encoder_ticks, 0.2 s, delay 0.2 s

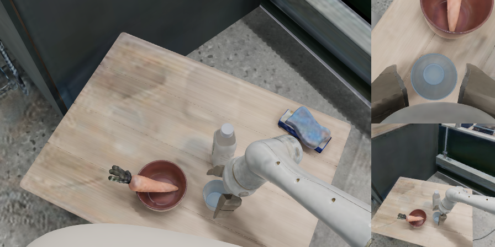R joints -24 51 59 90 -19 58 -71, 464 -40 76, -10 43 -90, 97 23 0, 90. Camera 105 -13 1272, 42 6 -90, 13 -99 0
1771,2624,2722,3071,1830,2708,1235,90

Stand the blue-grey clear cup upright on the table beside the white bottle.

1763,2595,2734,3064,1852,2732,1234,90
